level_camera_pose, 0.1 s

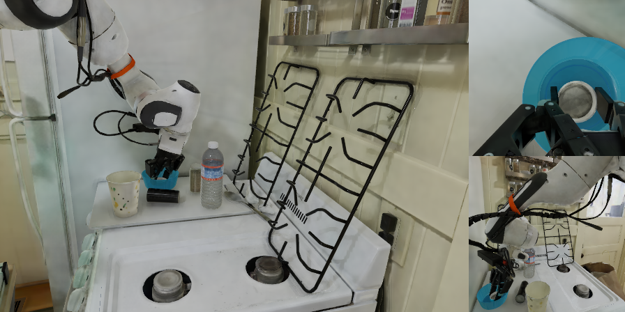R -225 422 972, -32 92 23, 65 3 76, 44. Camera 460, 2 32 95, 100 -5 0
R444606493468592523565503576044

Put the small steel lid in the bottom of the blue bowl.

R444605494469592526565500576055
